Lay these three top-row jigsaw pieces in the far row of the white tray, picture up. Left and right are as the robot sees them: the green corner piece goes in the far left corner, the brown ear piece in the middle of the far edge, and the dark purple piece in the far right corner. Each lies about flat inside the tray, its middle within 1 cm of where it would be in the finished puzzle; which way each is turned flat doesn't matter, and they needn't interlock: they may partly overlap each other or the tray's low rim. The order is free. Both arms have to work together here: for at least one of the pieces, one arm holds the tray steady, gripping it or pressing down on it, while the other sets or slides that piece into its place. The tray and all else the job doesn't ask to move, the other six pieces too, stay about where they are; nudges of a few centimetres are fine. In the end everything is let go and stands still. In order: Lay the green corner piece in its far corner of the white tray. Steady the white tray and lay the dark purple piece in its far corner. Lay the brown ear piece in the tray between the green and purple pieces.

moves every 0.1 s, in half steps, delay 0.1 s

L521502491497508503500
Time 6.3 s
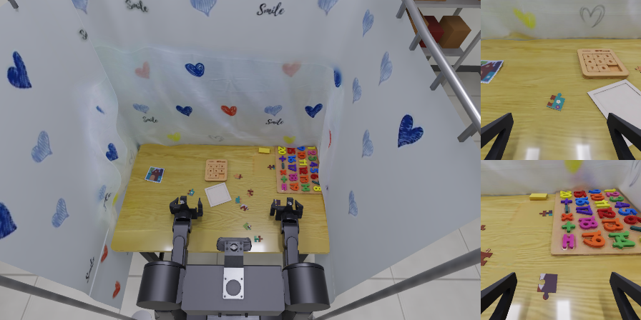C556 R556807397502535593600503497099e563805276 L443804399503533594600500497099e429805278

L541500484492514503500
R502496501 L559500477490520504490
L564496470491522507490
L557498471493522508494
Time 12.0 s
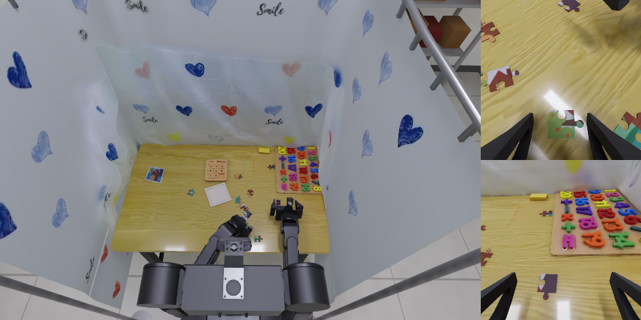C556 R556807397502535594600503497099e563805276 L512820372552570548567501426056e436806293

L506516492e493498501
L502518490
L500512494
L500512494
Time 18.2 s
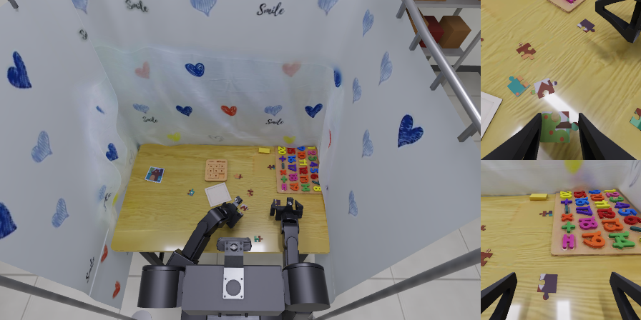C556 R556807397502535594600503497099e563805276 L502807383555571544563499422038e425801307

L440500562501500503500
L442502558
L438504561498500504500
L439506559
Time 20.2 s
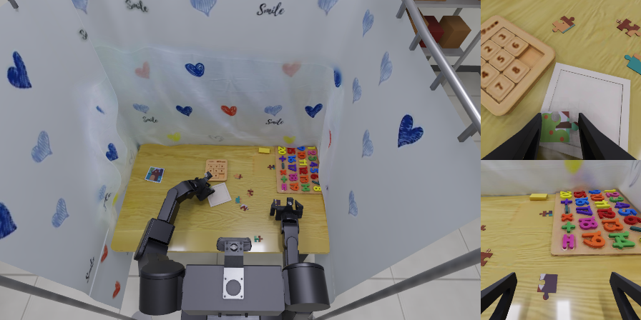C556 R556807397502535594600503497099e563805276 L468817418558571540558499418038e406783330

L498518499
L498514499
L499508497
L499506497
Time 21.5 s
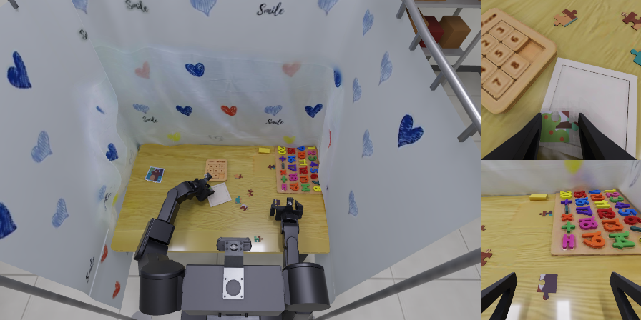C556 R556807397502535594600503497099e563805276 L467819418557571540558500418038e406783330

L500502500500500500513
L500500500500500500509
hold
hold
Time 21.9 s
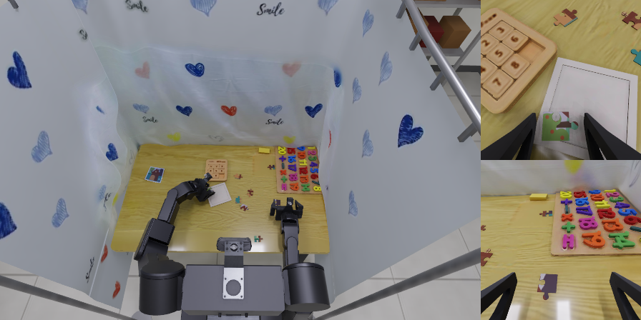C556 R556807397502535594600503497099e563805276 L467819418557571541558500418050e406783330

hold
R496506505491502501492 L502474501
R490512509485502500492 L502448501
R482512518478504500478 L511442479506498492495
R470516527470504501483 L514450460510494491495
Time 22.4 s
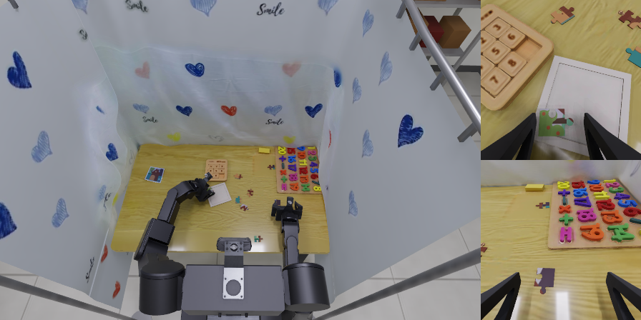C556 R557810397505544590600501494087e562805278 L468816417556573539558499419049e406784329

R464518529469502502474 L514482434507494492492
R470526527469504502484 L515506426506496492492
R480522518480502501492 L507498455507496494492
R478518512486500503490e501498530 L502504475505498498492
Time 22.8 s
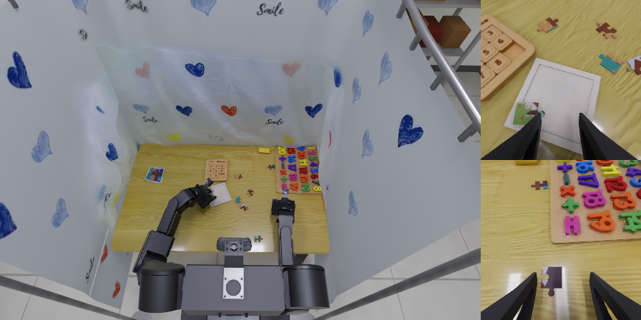C556 R553812401508561579600500490055e559806288 L471815407558568544562498421038e405789319

R484522507484502502490e506496526 L501512483504500500492
R485518511486498498494 L502524475500500500492
R495512511490500498500 L501520477500500500492
R499514508493500497500 L500512489502500501492
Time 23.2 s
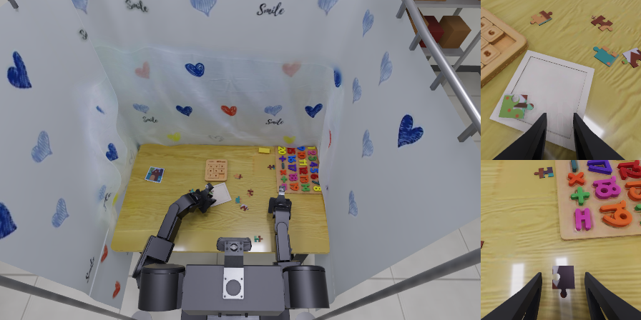C556 R550815402507568573599501489045e558805293 L471818404558568545562499422026e405791315

R498520506493500497500 L500508496502500501492
R496516505 L500512496500500500492
R496510505 L500516494498500499492
R498506504e515496506 L498520495498500499494
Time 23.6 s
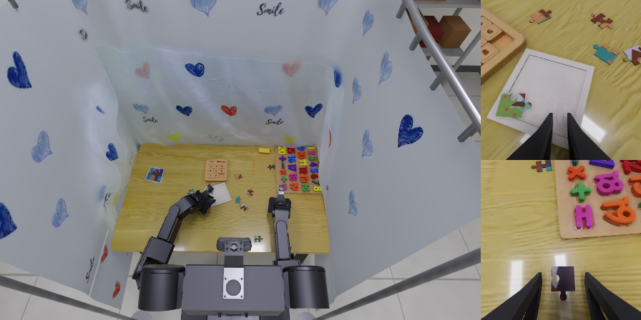C556 R550817402508570571599500489045e558805294 L471818404558567547562500422013e405791314

R498506504e517496507 L499522493497500501495
R500506504 L499520493497500501495
R503506503 L499518493498500499495
R500504504 L499518493
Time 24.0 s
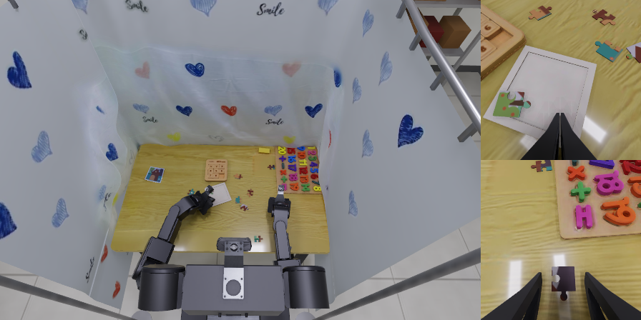C556 R550817402509570571599499489045e559805295 L471820404558566547562501422001e405791314

R500504504 L499520491
R501504503 L499516491
R501506503 L501512492
R499506502 L501512492
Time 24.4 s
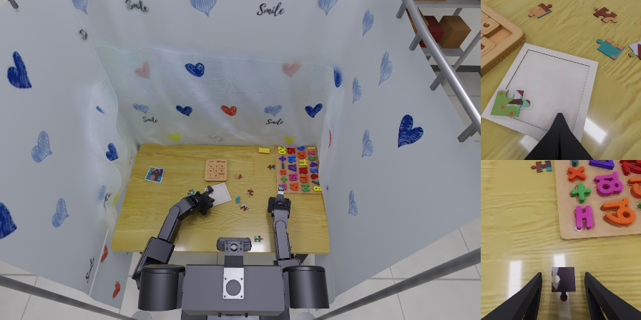C556 R550817403509570571599499489045e559805295 L471821404558566547562501422000e405791314

R499506502 L501512492
R501506503 L501510492
R501506503 L500510494
R501506503 L500510494
R501506503 L500510494
R501506503 L500510494
R501504503 L500510494
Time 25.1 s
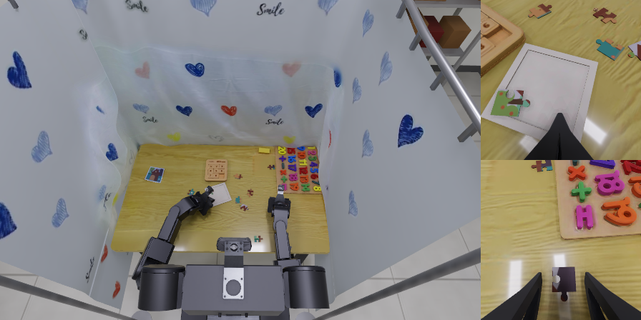C556 R550817403509571570599499489045e559805295 L471821404559566547562501422000e405791314

L500510494
L500510494
L500508494
L500508494
L500508494
L500508496
R500508500 L500508494
R500516500500498500500 L500508494
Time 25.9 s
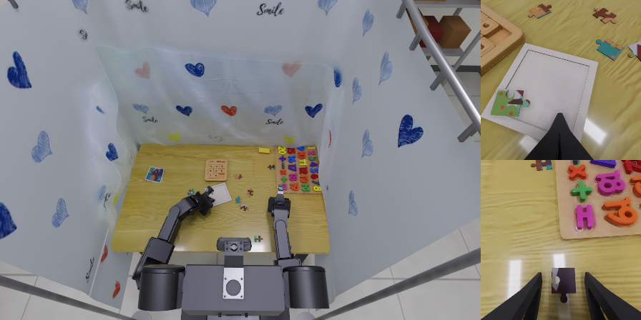C556 R550818403508571570599499489045e560805295 L471822404559566547562500422000e405791314

R501516498 L500508496
R502518496 L500508496
R500518496 L500508496
R498520495 L500508496
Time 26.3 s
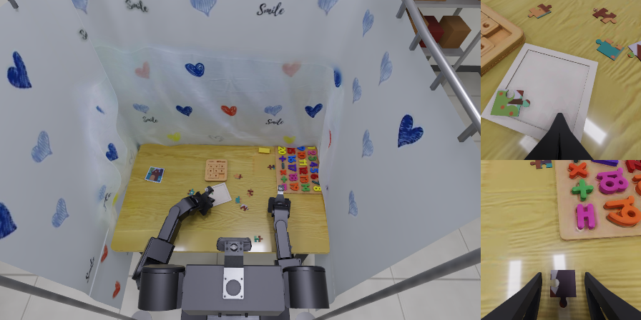C556 R550819404508570571599499490045e560805295 L471822404559566547562500422000e405791314

R498520495 L500508496
R498518495 L500508496
R499518493 L500508496
R499516493e509500493 L500508496
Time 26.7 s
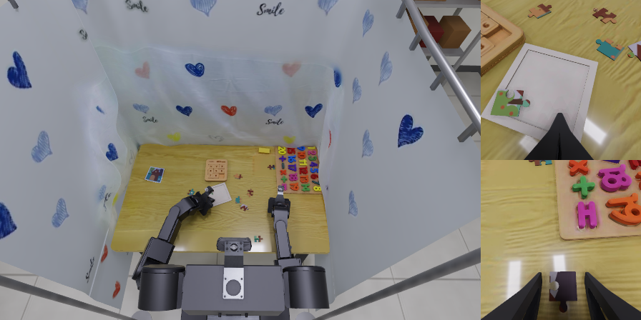C556 R550821404508570571599499490045e561805295 L471822404559566547562500422000e405791314

R499512493e509500493 L500508496
R499510491 L500508496
R499508493 L500508496
R499508493 L500508496
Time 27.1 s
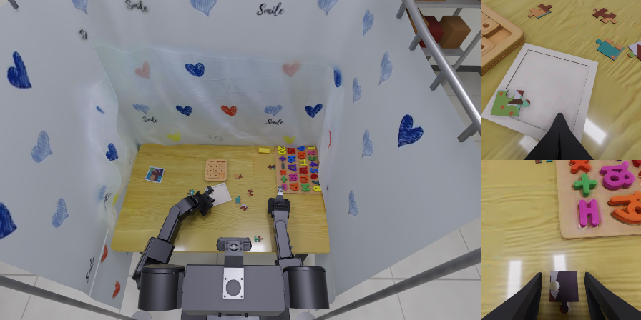C556 R550822404508570571599499490045e562805295 L471822404559566547562500422000e405791314

R499508493 L500508496
R499508493 L500508494
R499508493 L500508496
R499508493 L500508496
R499506493 L500508496
R499506493 L500508494
R498506495 L500508496
R498506495 L500508496
R498506495 L500508496
R498506495 L500508496
R498506495 L500508496
R498506495 L500508496
R498506495 L500508496
R500506496 L500508496
R500506496500500500495 L500508496
R500506496500500500495 L500508496
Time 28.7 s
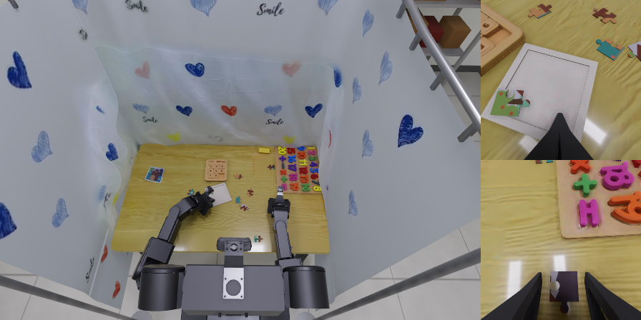C556 R550822404508570571599499490044e562805295 L471822404559566547562500422000e405791314

R500506494497500501492 L500508496
R504506495497500501492 L500508496
R506504496497502501492 L500508496
R503506497497502501492 L500508496
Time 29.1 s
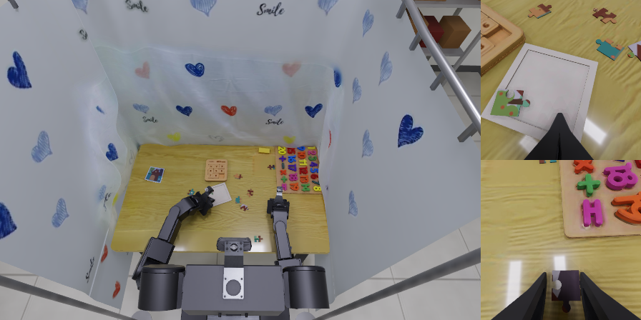C556 R549822404507569572600499491034e562805295 L471822404559566547562500422000e405791314

R505506498497502501492 L500508496
R508506497498502499492 L500508496
R508504497498502499492 L500508496
R508506497497502501495 L500508494
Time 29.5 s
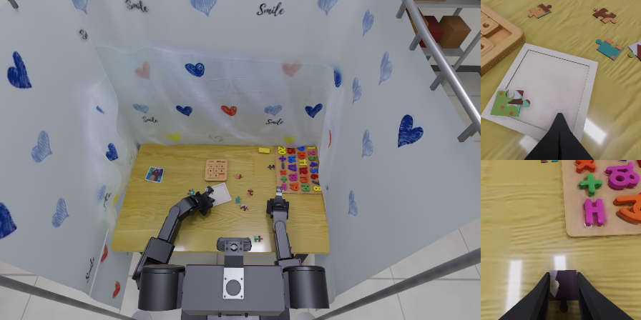C556 R548822404507570571600499492028e561805295 L471822404559566547562500422000e405791314

R507506499499502502495 L500508496
R508478497498502499506 L500508496
R508450497 L500508496
R507418505 L500508496
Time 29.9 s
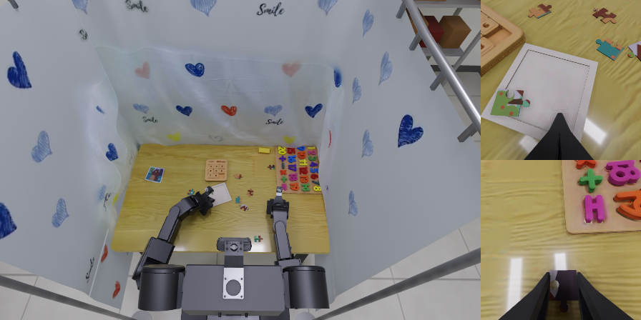C556 R548822402506573569600499491028e561805295 L471822404559566547562500422000e405791314

R509392515511502500500 L500508496
R511414522513502499500 L500508496
R513446527516502498500 L500508496
R512480518510502497500 L500508496
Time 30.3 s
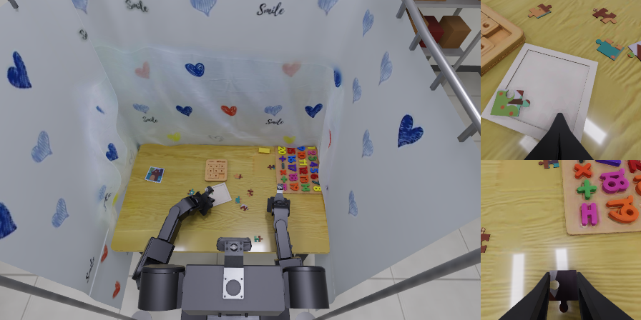C556 R548813401506574568600500491028e562804296 L471822404559566547562500422000e405791314

R512490513507502499500 L500508496
R510490513505500498500 L500508496
R511492511 L500508496
R511490511 L500508496
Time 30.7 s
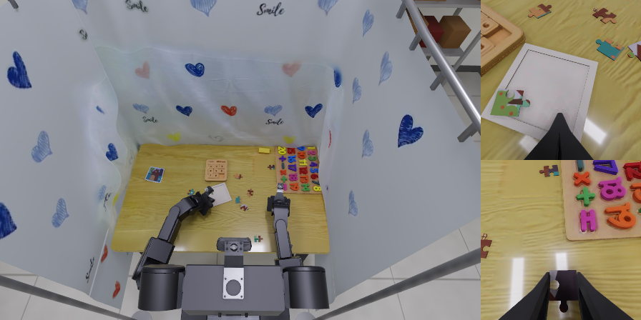C556 R548813402506572569600500491028e562804297 L471822404559566547562500422000e405791314

R511488511 L500508496
R511486511 L500508496
R511486511 L500508496
R511486511 L500508496
R511486511 L500508496
R511486511 L500508496
R509486510 L500508496
R506492507 L500508496
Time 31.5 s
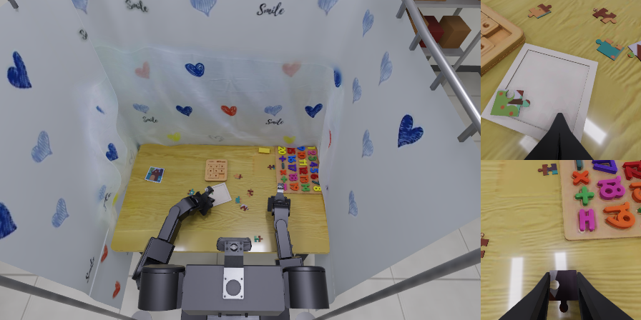C556 R548813402506572569600500491028e562804297 L471822404559566547562500422000e405791314

R504492506 L500508496
R504492506 L500508496
R504492506 L500508496
R504492506 L500508496
R504492506 L500508496
R504492506 L500508496
R503494503 L500508496
L500508496
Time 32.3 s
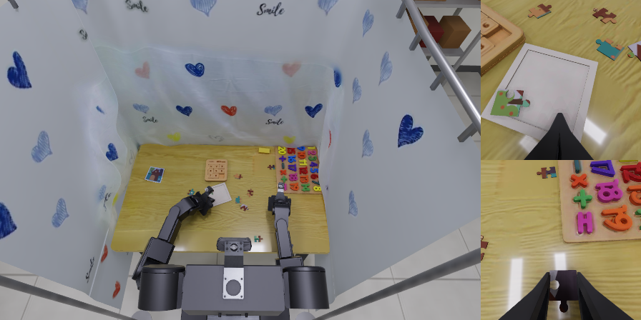C556 R549812403507571570600499491028e562804297 L471822404559566547562500422000e405791314

L500508496
L500508496
R482486506502492501500 L500508496
R465476512502484501500 L500508496
R442472520502476501500 L500508496
R424476523502472501500 L500508496
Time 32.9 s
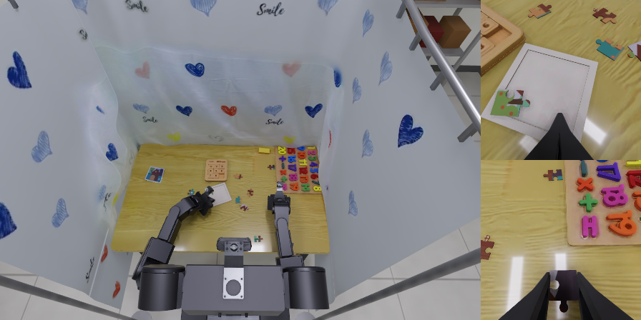C556 R546811404503571570600499497028e563804299 L471822404559566547562500422000e405791314

R425484519502474501500 L500508496
R423494518499474502500 L500508496
R417502518497472501500 L500508496
R421502518497474501500 L500508496
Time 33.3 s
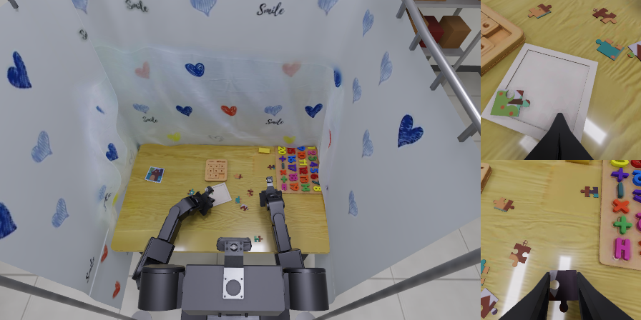C556 R534807408491570570599498515028e563802305 L471822404559566547562500422000e405791314

R419502519499472502500 L500508496
R411504518499470502500 L500508496
R413504516497474503500 L500508496
R413504516497474503500 L500508496
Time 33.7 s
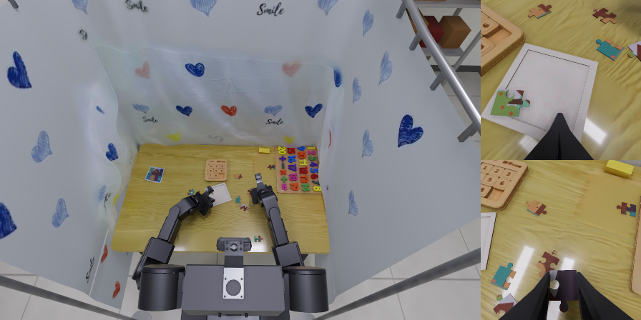C556 R522807412479571567595497532028e563800312 L471822404559566547562500422000e405791314

R409504517498470504500 L500508496
R414506515498472504500 L500508496
R416508515497474501500 L500508496
R410510515497472501500 L500508496
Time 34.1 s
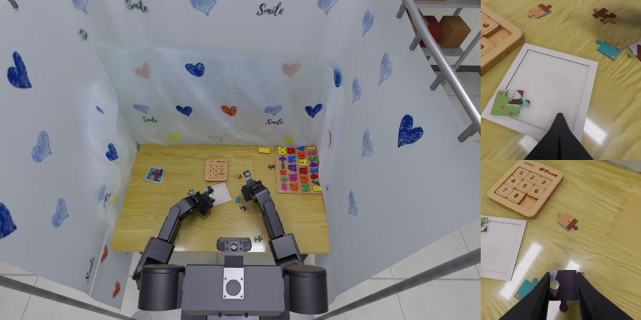C556 R509807416467571563587498549028e560797320 L471822404559566547562500422000e405791314

R412508514497474503500 L500508496
R413512512497474503500e485472552 L500508496
R412518514497470501500e485468557 L500508496
R424520512497472497500 L500508496
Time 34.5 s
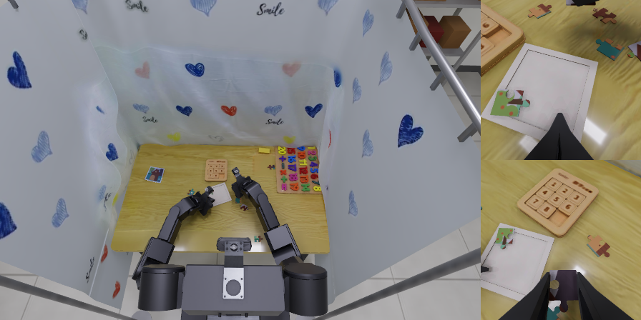C556 R496808420456570557579500561028e558794328 L471822404559566547562500422000e405791314

R437528511496482500500 L500508496
R434530503497484501500 L500508496
R441532497496486500500 L500508496
R451524499496488498500 L500508496
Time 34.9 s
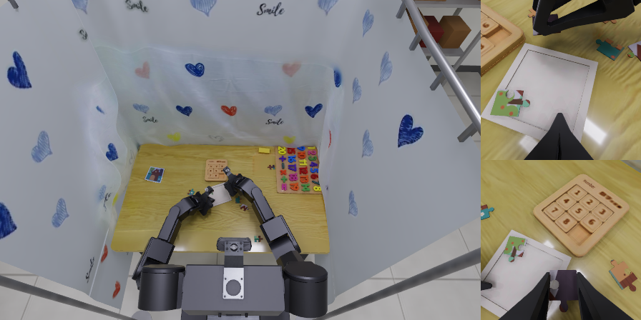C556 R485813423449570549569499572028e555788337 L471822404559566547562500422000e405791314

R459518500498490499500e489480528 L500508496
R462512497497492501500e493482523 L500508496
R474514494498494499500 L500508496
R485518494 L500508496
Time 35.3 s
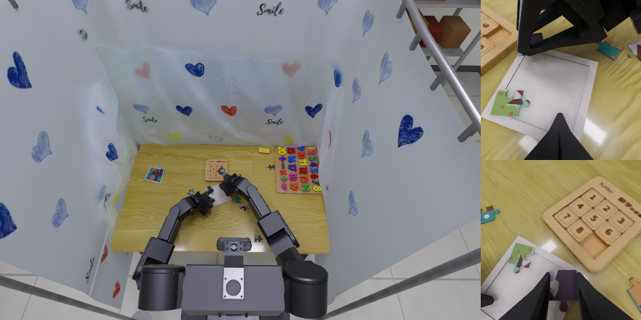C556 R480815424447571546565499576028e554785341 L471822404559566547562500422000e405791314

R487520490 L500508496
R489520491 L500508496
R487522490 L500508496
R487522490 L500508496
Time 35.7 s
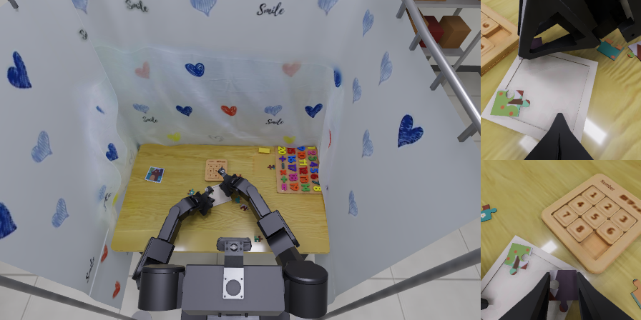C556 R479817425446570547565500576028e554785341 L471822404559566547562500422000e405791314

R487518488e500496504 L500508496
R487512488e502496505 L500508494
R490506492 L500508496
L500508496
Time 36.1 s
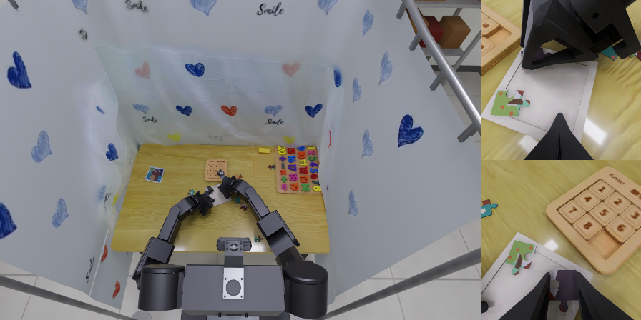C556 R478820424446571546565500576028e554785342 L471822404559566547562500422000e405791314

L500508496
R495502496 L500508496
R495504496 L500508496
R497502497 L500508496
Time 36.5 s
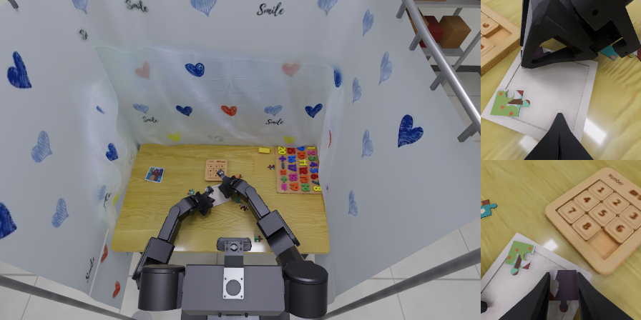C556 R478820424446571546565500576028e554784342 L471822404559566547562500422000e405791314

R497502497 L500508496
R497502497 L500508496
R497502497 L500508496
R497502497 L500508496
L500508496
L500508496
L500508496
R500500500500500500514 L500508496
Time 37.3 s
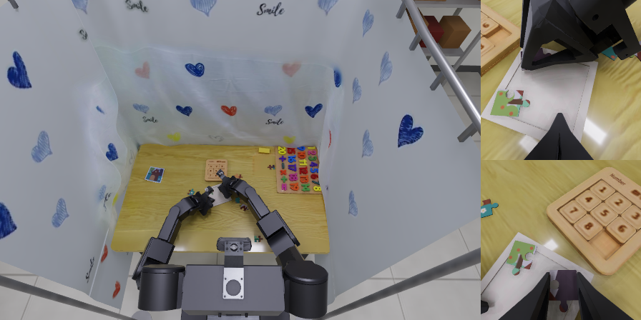C556 R478820423446571545564500577028e554784342 L471822404559566547562500422000e405791314

R500500500500500500513 L500508496
R500500500500500500509 L500508496
L500508496
L500508496
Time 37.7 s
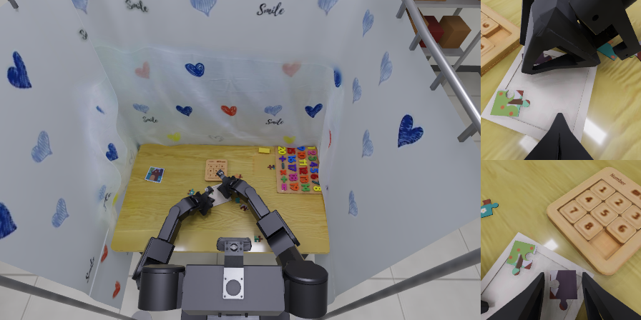C556 R478820423446571545564500577039e554784342 L471822404559566547562500422000e405791314

L500508496
R500474500 L500508496
R500448500 L500508496
R512428492504514502500 L500508496
R523420481507528503500 L500508496
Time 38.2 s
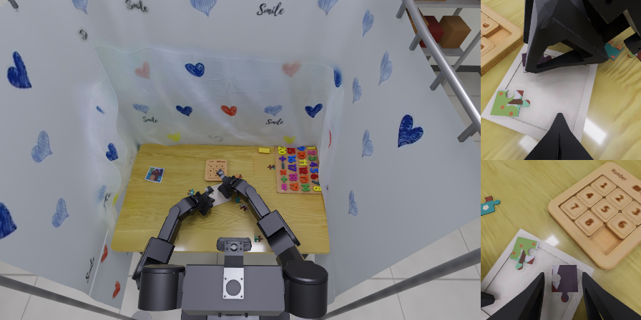C556 R479817423449574545566500575039e554785341 L471822404559566547562500422000e405791314

R533442457508532507506 L500508496
R542478439505532504506 L500508496
R532488459503520503500e517530453 L500508496
R531484465505518504500e517522459 L500508496
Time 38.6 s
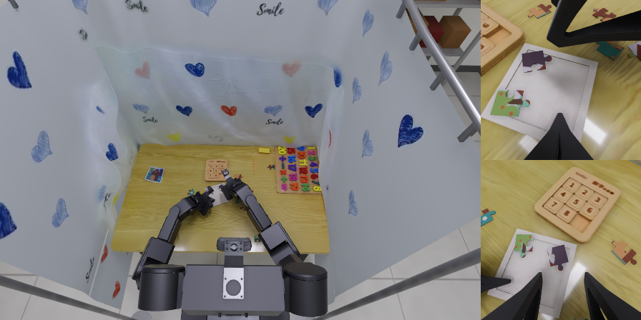C556 R486810416460572556581500558044e555792331 L471822404559566547562500422000e405791314

R546486462504526500500 L500508496
R525492460504518502500 L500508496
R526508452501520503507 L500508496
R546504456502530501507 L500508496
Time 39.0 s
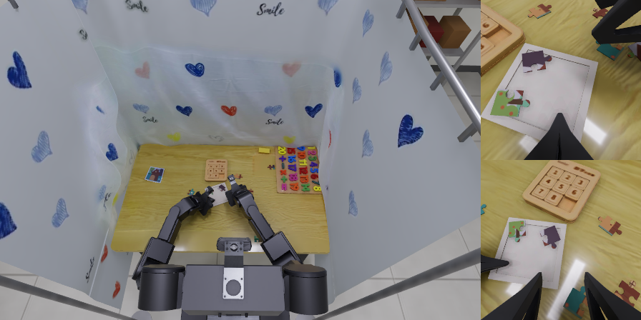C556 R494809410469572562589499545046e558797323 L471822404559566547562500422000e405791314

R525494465502518505500 L500508496
R525508465501518503500 L500508496
R534508471504524502500 L500508496
R530506465503522503500e502514458 L500508496
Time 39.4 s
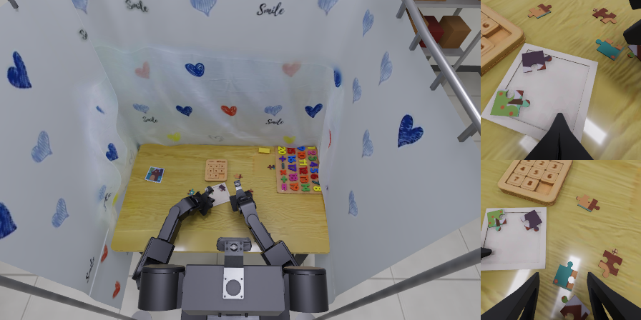C556 R501811404480571567595498530050e557800315 L471822404559566547562500422000e405791314

R513510473499512502500e504508474 L500508496
R509502484502506501505 L500508496
R512504486504508502505 L500508496
R514508482503508499500 L500508496
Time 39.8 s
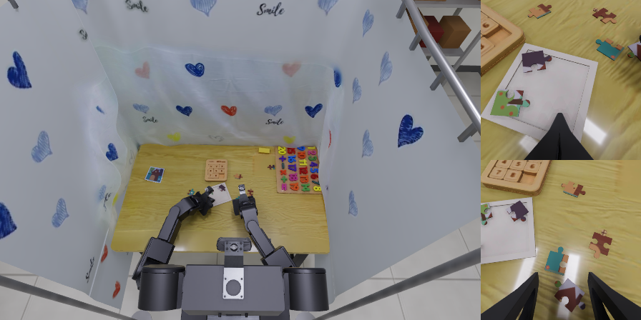C556 R504813400485571569598500521053e558802309 L471822404559566547562500422000e405791314

R512514481500508500500 L500508496
R510506487502506501500 L500508496
R508506490 L500508496
R506508492 L500508496
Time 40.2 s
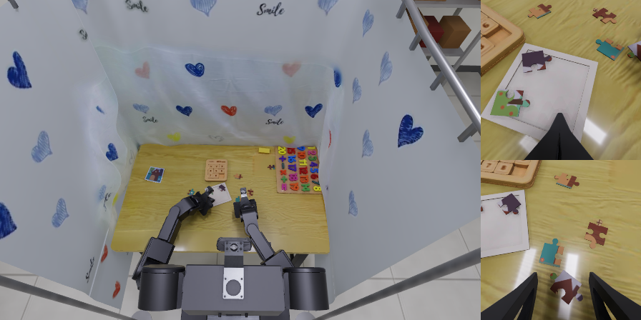C556 R506816398488571569598500517054e558803306 L471822404559566547562500422000e405791314

R506512492 L500508496
R507514492e510500496 L500508496
R507510492e510500497 L500508496
R502504494 L500508496
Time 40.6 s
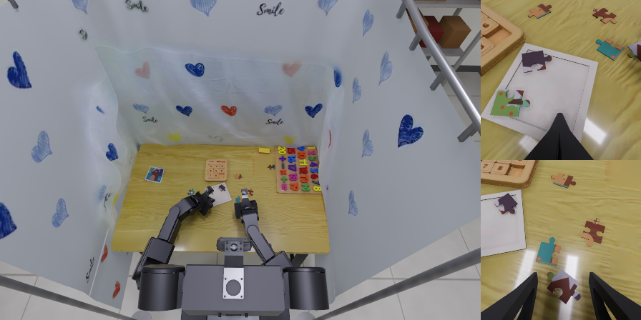C556 R508817398489570570599499516054e559803305 L471822404559566547562500422000e405791314

R497500497 L500508496
R497500497 L500508496
R497498497 L500508496
R497498497 L500508496
R497498497 L500508496
R497500497 L500508496
R497500497 L500508496
R497500497 L500508496
R497500497 L500508496
R497500497 L500508496
R497500497 L500508496
R496510494500502500500 L500508496
R494518493 L500508496
R493520491 L500508496
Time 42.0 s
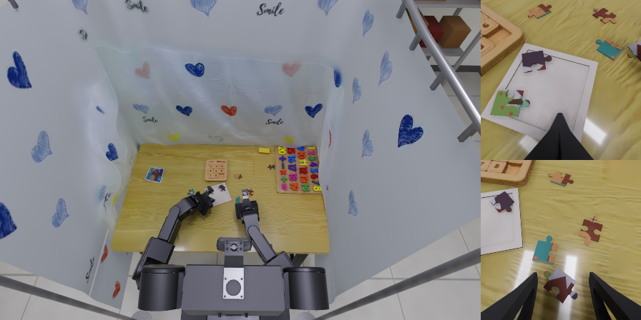C556 R508817397489570571599499516054e560803305 L471822404559566547562500422000e405791314

R494520493 L500508496
R495520496 L500508496
R495522496 L500508496
R496522494 L500508496
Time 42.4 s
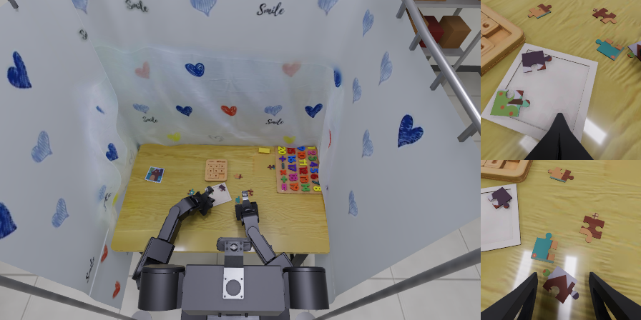C556 R508819397490569571599499515054e560803304 L471822404559566547562500422000e405791314

R493520495 L500508496
R493518495 L500508496
R493516495 L500508496
R493512495 L500508496
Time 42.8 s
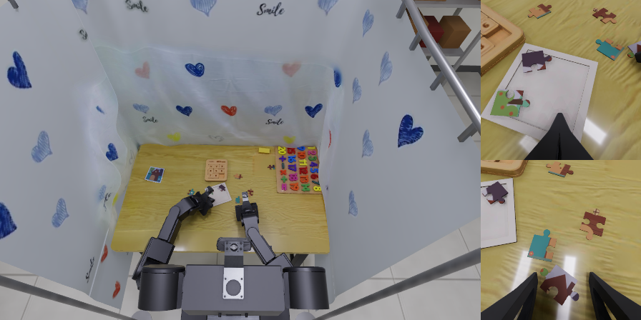C556 R508822397490569571599498515054e559803303 L471822404559566547562500422000e405791314

R493508495 L500508496
R493508495 L500508496
R493508495 L500508496
R493508495 L500508496
R493508495 L500508496
R493508495 L500508496
R493508495 L500508496
R495508496 L500508496
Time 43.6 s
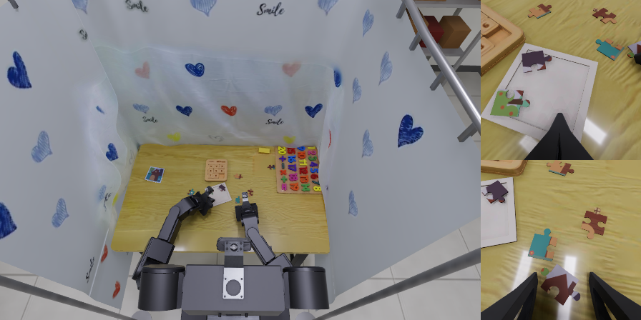C556 R508822397490569572599498515054e559803303 L471822404559566547562500422000e405791314

R497506497e504498506 L500508496
R499506497 L500508496
R499506497 L500508496
R498506499 L500508496
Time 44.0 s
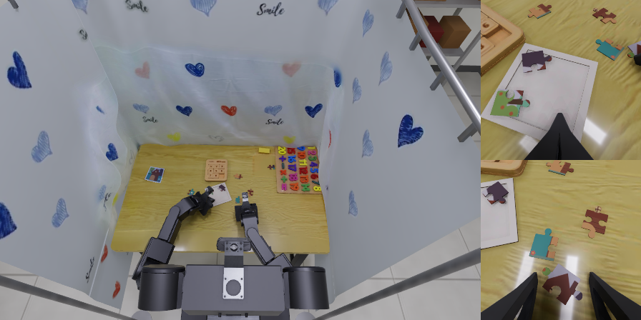C556 R508822397490569571599500514054e559804303 L471822404559566547562500422000e405791314

R498506499 L500508496
R499506497 L500508496
R499506497 L500508496
R498506499 L500508496
R498506499 L500508496
R499506497 L500508496
R499506497499498497495 L500508496
R499506497499498497495 L500508496
R501506498497498497492 L500508496
R503506499497498497492 L500508496
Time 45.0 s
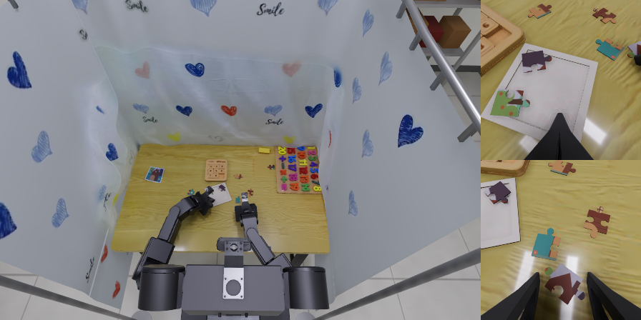C556 R507822397490569572599500514050e559803303 L471822404559566547562500422000e405791314

R504506500499500497492 L500508496
R508506501499500497492 L500508496
R510506502499500497492 L500508496
R510506502499502497492 L500508496
